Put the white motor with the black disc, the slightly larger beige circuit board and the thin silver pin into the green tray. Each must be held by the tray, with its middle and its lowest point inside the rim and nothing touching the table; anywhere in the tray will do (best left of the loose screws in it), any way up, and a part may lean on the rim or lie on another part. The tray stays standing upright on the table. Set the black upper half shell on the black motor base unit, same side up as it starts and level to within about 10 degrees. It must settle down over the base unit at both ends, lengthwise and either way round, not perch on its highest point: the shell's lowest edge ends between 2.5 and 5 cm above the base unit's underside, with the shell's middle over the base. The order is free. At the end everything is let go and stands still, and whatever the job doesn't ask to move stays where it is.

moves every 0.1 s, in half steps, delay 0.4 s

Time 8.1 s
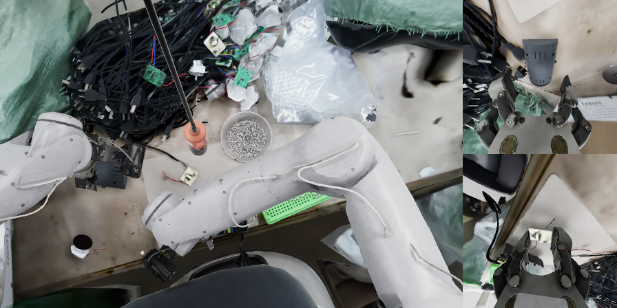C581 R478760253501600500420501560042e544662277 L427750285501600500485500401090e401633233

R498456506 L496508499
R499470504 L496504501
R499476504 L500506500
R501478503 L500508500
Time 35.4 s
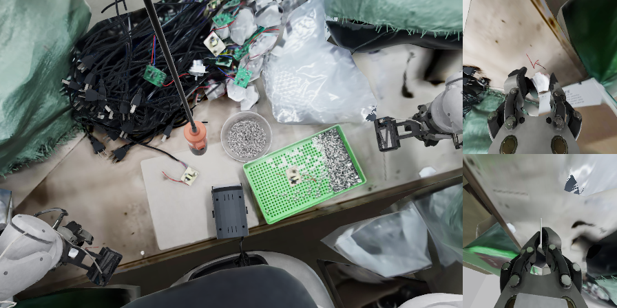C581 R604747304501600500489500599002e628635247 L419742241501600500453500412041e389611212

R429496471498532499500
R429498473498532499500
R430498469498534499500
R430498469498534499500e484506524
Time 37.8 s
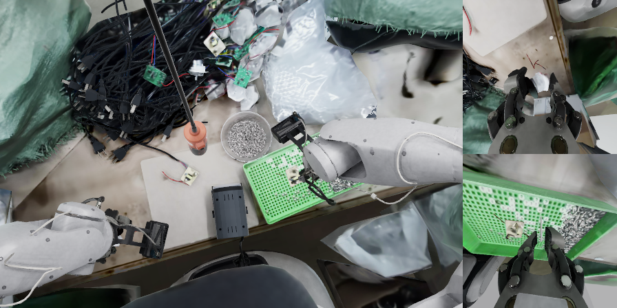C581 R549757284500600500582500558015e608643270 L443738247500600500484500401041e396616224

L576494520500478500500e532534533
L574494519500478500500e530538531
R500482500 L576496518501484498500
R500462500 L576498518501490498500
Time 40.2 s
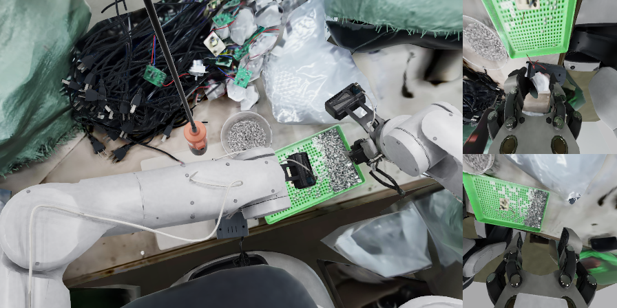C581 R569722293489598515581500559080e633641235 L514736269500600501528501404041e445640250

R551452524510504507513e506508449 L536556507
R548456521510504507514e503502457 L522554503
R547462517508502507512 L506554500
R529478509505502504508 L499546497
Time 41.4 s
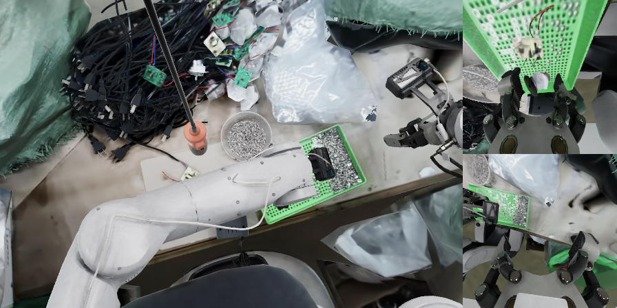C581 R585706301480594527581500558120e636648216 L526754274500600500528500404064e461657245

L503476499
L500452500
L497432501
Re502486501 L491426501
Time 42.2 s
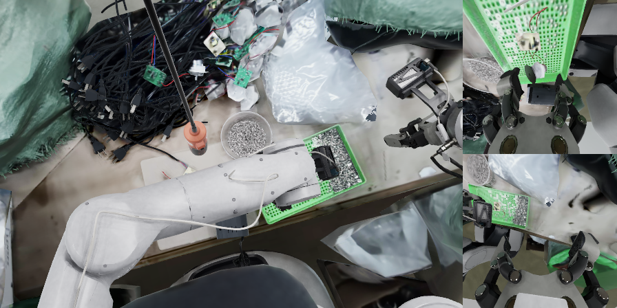C581 R585705301480594528581500558120e636648215 L526745273500600499529499404066e458652247

L478448491503500499523
L476454488500500500521
L478460489500500500514
L483468493e484454503
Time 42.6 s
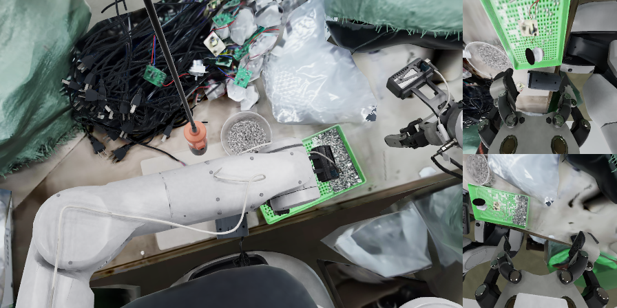C581 R585706301480594527581500558120e636646215 L523732271500600500528500404087e451646249

L487476496e492452504
L485480502503502503512
Re502488501 L487484500502500501512
Re502486501 L490486499500500500508
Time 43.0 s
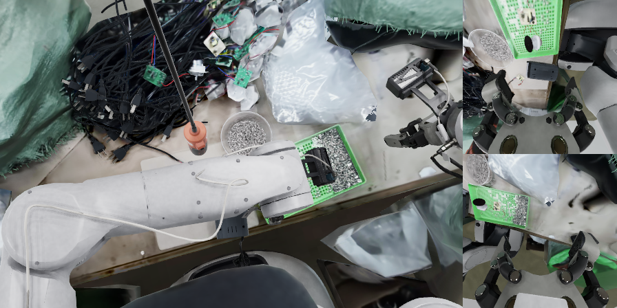C581 R585706301480594527581500558120e636646215 L519724268501600500529499404109e445640250

L492486499e498468499
L494488498e502462501
L491488501
L492490498
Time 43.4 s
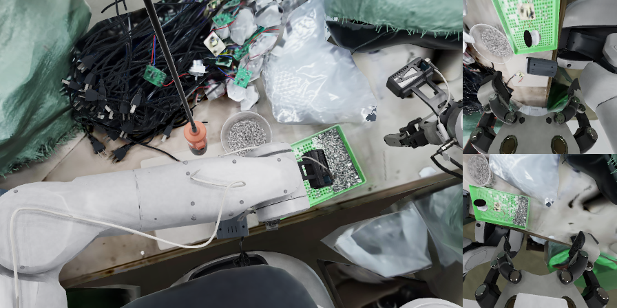C581 R585705301480594528581500558120e636645216 L517720267500600500528500404119e444634250

L494492500
L495494503e501482498
L497496501e503484499
hold
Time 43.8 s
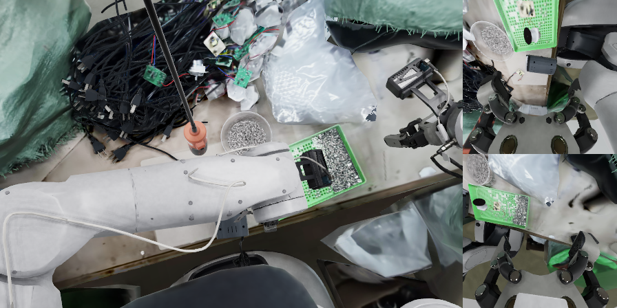C581 R585706301480594527581500558120e637644216 L516718266500600500528500404120e443629250

hold
hold
hold
hold
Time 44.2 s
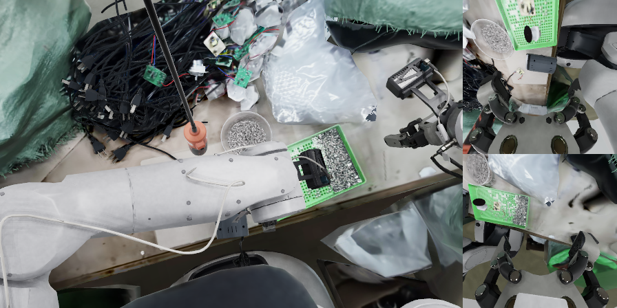C581 R585706301480594527581500558120e637644216 L516717266500600500528500404120e443627250

hold
hold
hold
hold
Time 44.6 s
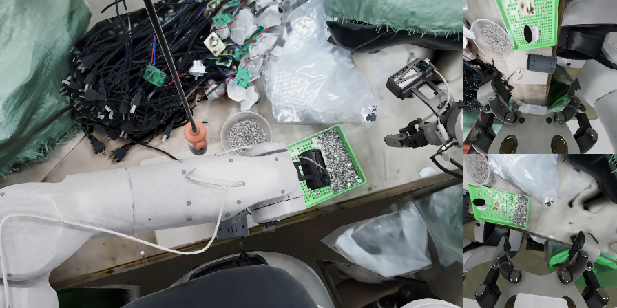C581 R585706301480594527581500558120e637644216 L515717266500600500528500404120e443627250

hold
hold
hold
hold
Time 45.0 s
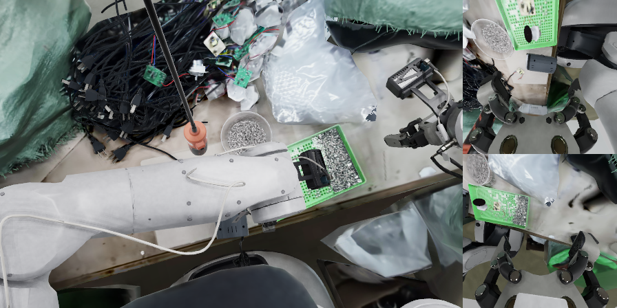C581 R585706301480594527581500558120e637644216 L515717266500600500528500404120e443627250

hold
hold
hold
hold
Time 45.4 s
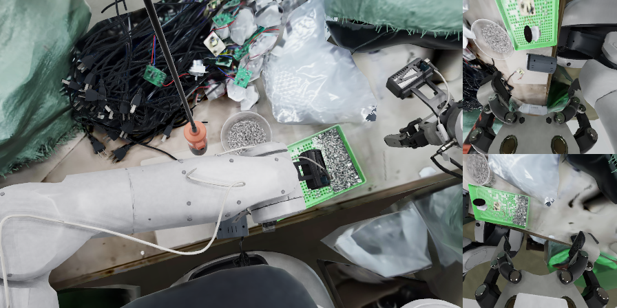C581 R585706301480594527581500558120e637644216 L515717266500600500528500404120e443627250

done
